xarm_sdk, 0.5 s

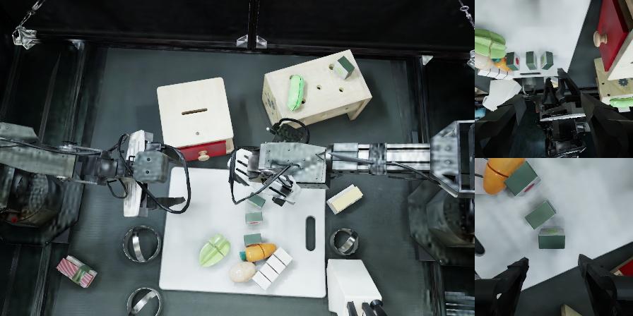R 37 -33 72, 1 -1 -100, 47 88 0, 61. L 25 128 165, 6 -75 -66, 100 2 7, 61. Camera -150 17 903, 29 0 -96, 5 -100 1
right.set_servo_cartesian([36.8, -33.3, 71.7, -179.9, 0.7, 151.9])
right.set_gripper_position(842)
left.set_servo_cartesian([25.5, 127.9, 164.9, 173.6, 48.5, 86.4])
left.set_gripper_position(850)

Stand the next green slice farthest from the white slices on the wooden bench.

right.set_servo_cartesian([31.4, -30.8, 65.4, -180.2, 0.7, 151.4])
right.set_gripper_position(850)
left.set_servo_cartesian([25.7, 128.1, 164.7, 173.6, 48.3, 86.5])
